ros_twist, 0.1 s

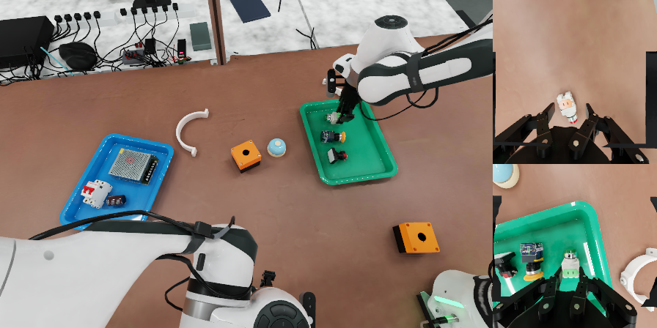R 606 -399 30, 0 -1 -100, 97 -24 0, 39. L 67 -16 51, -2 1 -100, -95 30 3, 71. Camera 144 10 723, 42 -5 -91, -14 -99 -1

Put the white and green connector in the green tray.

right_twist: {linear: {x: -0.001, y: 0.000, z: -0.004}, angular: {x: 0.00, y: 0.00, z: 0.00}}
right_gripper: {position: 0.000}
left_twist: {linear: {x: 0.000, y: 0.000, z: 0.000}, angular: {x: 0.00, y: 0.00, z: 0.00}}
left_gripper: {position: 0.071}
